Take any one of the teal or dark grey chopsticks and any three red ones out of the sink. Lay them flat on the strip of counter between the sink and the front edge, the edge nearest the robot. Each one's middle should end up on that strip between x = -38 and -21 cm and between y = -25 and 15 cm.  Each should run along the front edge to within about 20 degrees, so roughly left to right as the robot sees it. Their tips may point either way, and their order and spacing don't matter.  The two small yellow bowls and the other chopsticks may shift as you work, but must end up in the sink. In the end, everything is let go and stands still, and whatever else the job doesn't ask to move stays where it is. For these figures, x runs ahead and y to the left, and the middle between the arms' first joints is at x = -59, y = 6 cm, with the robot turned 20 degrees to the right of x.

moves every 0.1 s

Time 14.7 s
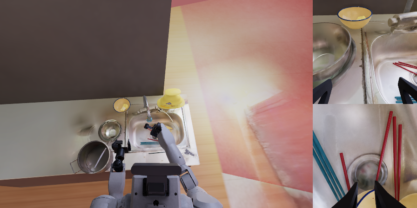C561 R499859374474596514538496592023e553808265 L441815343500537593600500501089e447803184

R492508520499506500500e473493513
R491505516499504500500e475493512
R488507514498504501500
R488511513497504501500
R490506512499503501500
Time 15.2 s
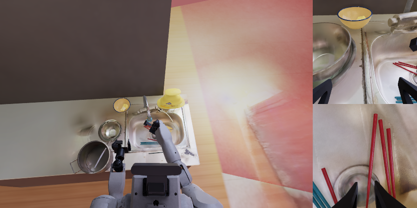C561 R498865381476596513546499589023e543804271 L441815343500537593600500501089e447803184

R494502512500503500500
R494502510
R493502508499502500500
R494501508
R494501508500502501500
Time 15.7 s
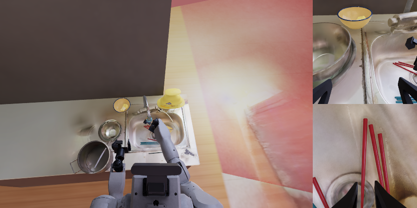C561 R497867385478597513549500587023e540802274 L441815343500537593600500501089e447803184

R494501508500503501500
R494501506
R494499503
R495497502
R497496502
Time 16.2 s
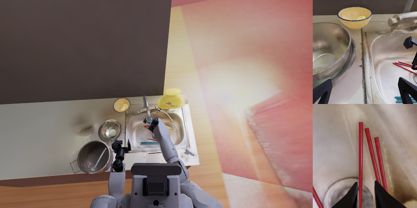C561 R496869386478597513551500586023e538801276 L441815343500537593600500501089e447803184

R497497502
R497497502
R497497502
R498498501
R499499501
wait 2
R498505495500501500500
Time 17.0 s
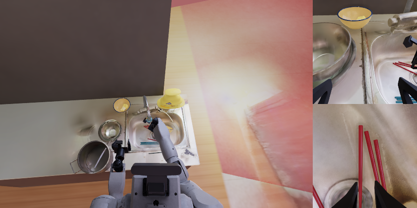C561 R495868387477596514551500586023e537801276 L441815343500537593600500501089e447803184

R497511490
R497515490
R498519491
R499516496
R500511498
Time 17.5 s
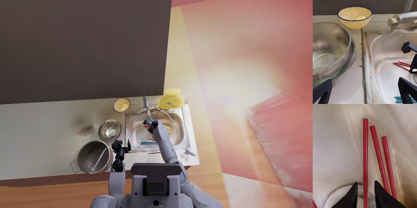C561 R495874384478596514552500585023e536801274 L441815343500537593600500501089e447803184

R499508499
R499507499
R499504499499500500477e504499503
R499502500499500500477e505500503
R502502500500500499490
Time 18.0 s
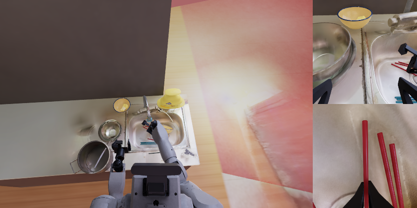C561 R492876384476596513552501586006e536801275 L441815343500537593600500501089e447803184

R505502501500501499495
R505502500500500499495
R504502499500500499495
R503497500502500502495
R501492500503500505495
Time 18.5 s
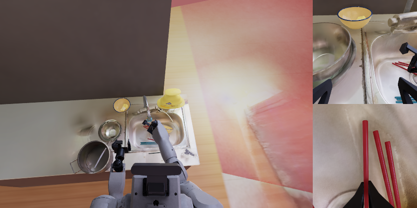C561 R493874385475596515552500585006e536801275 L441815343500537593600500501089e447803184

R498492501503499505495
R494496500502499504495
R481492505501496503495
R473489508501494502495e497492516
R478489508501496501495e500493515
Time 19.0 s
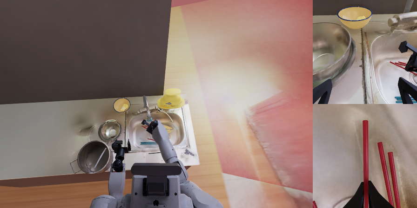C561 R488872385469594515548502588006e537801276 L441815343500537593600500501089e447803184

R480485511502496501495
R486490511501497500495
R484492508500497500495
R485493505
R486484498501497501495
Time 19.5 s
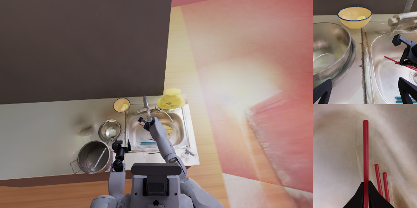C561 R482868390469594515544500590006e535798281 L441815343500537593600500501089e447803184

R491477493502498501495e513506495
R496483495e514506496
R505497498
R509505500
R503504499
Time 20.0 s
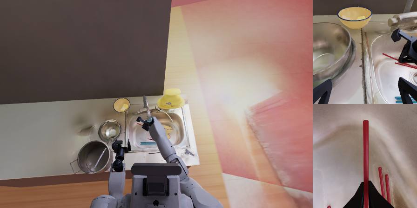C561 R480862388467593516543499590006e538799279 L441815343500537593600500501089e447803184

hold
hold
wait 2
R497501485502499501495
R495503472504497501495
R496501460503496501495
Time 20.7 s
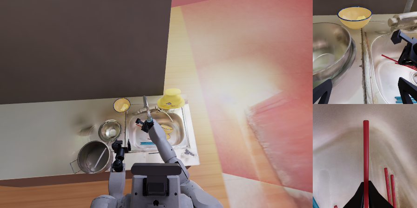C561 R477860382466592520541496591006e540803274 L441815343500537593600500501089e447803184

R504500459502496499495
R511490466502496497495
R514483472503495497495
R517477478504494497495
R519478478503493496495
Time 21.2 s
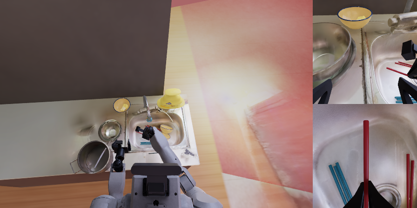C561 R481854366468592520531491595006e551809261 L441815343500537593600500501089e447803184

R522479479503492496495e522506484
R521480479503492496495e517506481
R518480477503493497495
R513479474502491498495
R520478479503491497495
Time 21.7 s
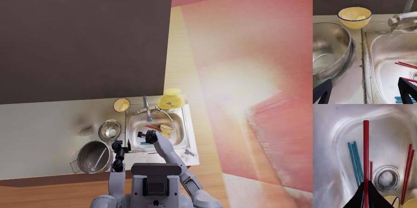C561 R488843354470593519516485598006e563811254 L441815343500537593600500501089e447803184

R524479481503492496495e519502485
R522479479503492496495e515503481
R516481475503492498495
R513485469501491499495
R521488472502493499495
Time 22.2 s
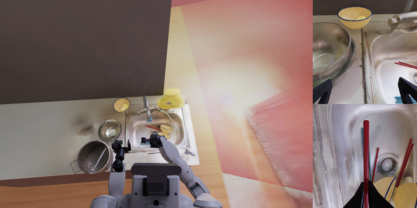C561 R498833343471594520502479598006e573811247 L441815343500537593600500501089e447803184

R523492471501495499495
R520495467500495499495
R517497465500495499495
R517499465499495499495
R516503467499496499495
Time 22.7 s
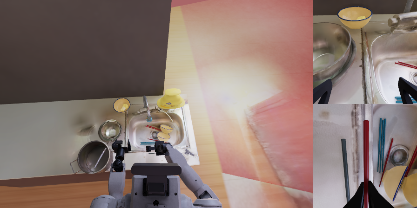C561 R506830328471594519494479597006e585810236 L441815343500537593600500501089e447803184

R514506472499496499495
R512506477499497499495
R508508484
R505510491
R503510493
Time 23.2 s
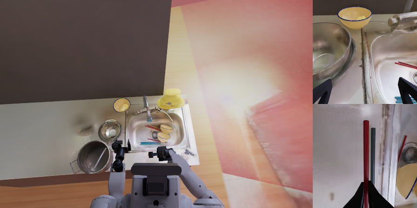C561 R510833320472594518491479597006e591808228 L441815343500537593600500501089e447803184

R503509494
R503508495499499499495
R503506496e506498499
R502506498
R501508499
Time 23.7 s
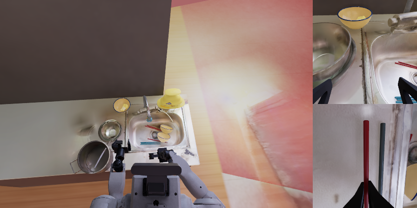C561 R511837318472595517490479597006e592808226 L441815343500537593600500501089e447803184

R500507500
R500504499
R499502499
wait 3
R499501499500499501514
R500501499500499500512
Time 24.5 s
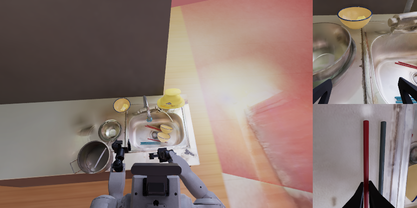C561 R511838319472594518490478597011e592808226 L441815343500537593600500501089e447803184

R500501498500500500509
R500502496
R500501497
R500501497
R500492499
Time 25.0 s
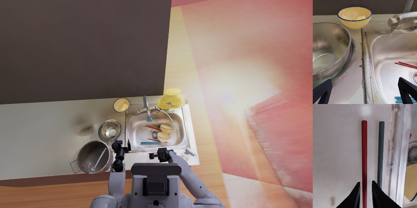C561 R511838319472594517490479597016e592808227 L441815343500537593600500501089e447803184

R499482502
R497478519500502500500
R495476537502504501500
R495483547503505501500
R492489545502505501500
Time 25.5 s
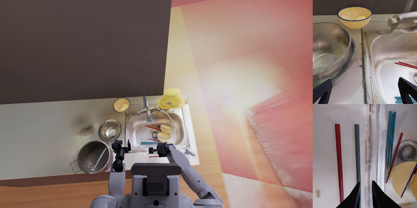C561 R510832328473595515493483598016e589809237 L441815343500537593600500501089e447803184

R492496541500505501500
R492498542500505501500
R492502541500505501500e486499532
R491503541500505501500e486498532
R493507540500505500500
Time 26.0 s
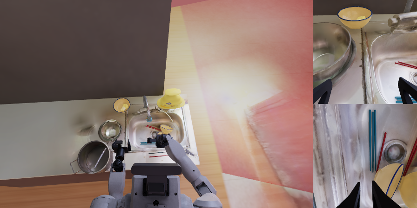C561 R508836344474596513501487599016e581809250 L441815343500537593600500501089e447803184

R492510537500505501500
R491512535499505501500
R491513534499505501500
R491514535499505500500
R491513535500505501500
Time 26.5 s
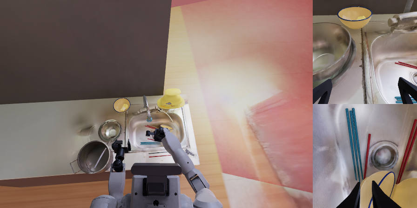C561 R505845359475596510509492599016e571808260 L441815343500537593600500501089e447803184

R490514534500504501500
R491515533499504501500
R491515533499505500500
R491514535500505501500
R490513535500505501500
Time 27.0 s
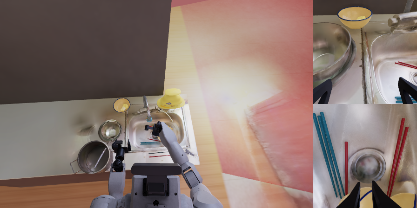C561 R502856373475597509517495598016e560806270 L441815343500537593600500501089e447803184

R490514534499505501500
R490513532499504501500
R490510530500504501500
R492505524500503500500
R493503519500502500500
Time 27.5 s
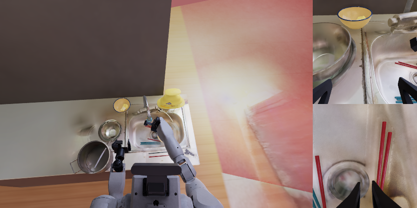C561 R499864384476597506523499597016e551801279 L441815343500537593600500501089e447803184

R494503518501502501500
R495502518501502501500
R496500514
R496498513501501501500
R496498513
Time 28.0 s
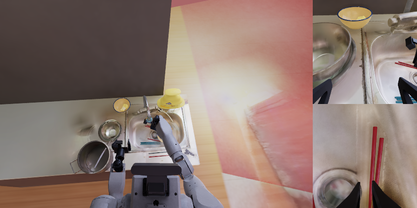C561 R498868388475597505525501597016e547798284 L441815343500537593600500501089e447803184

R496498513502502500500
R496498512
R496498511501501500500e501493512
R497497510e504493511
R501495510
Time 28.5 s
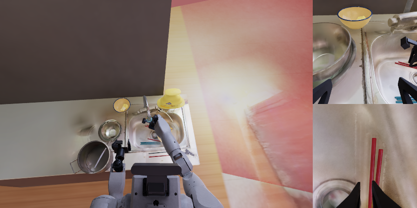C561 R494869390474597505525502597016e545796287 L441815343500537593600500501089e447803184

R505495510
R504496508
R503497506
R503496506
R502496505
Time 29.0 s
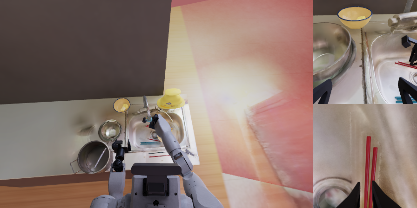C561 R495869391475597506526501596016e545795288 L441815343500537593600500501089e447803184

R502498504
R500498503
R500499501
hold
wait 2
R498507496500502500500
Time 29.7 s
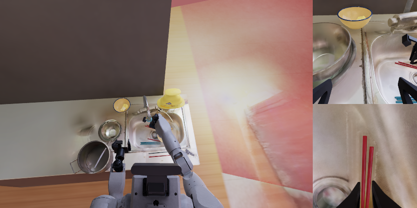C561 R496868392475597507527500596016e545795288 L441815343500537593600500501089e447803184

R497511494500504500500
R496510493499503501500
R496512492
R495511496
R495508498
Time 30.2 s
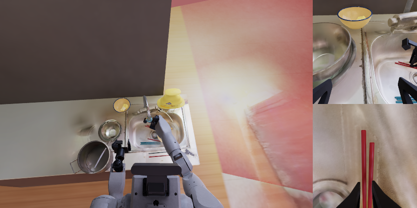C561 R497873391476597508531500595016e545796287 L441815343500537593600500501089e447803184

R496507498
R496507499e503498503
R496506499e504498504
R499506499
R502507499
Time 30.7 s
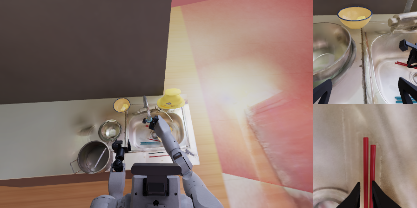C561 R495874392474596508530500595016e545795289 L441815343500537593600500501089e447803184

R501506498
R501506498
R501506497
R501506497
R501506497
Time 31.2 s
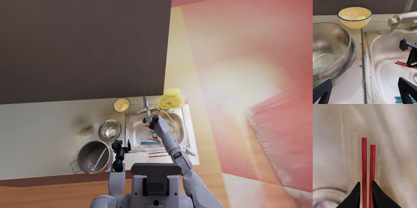C561 R495874392474596508530500595016e544795289 L441815343500537593600500501089e447803184

R502506496
R502506496
R501506497
R501505497
R502505498
R502505499
R502505500
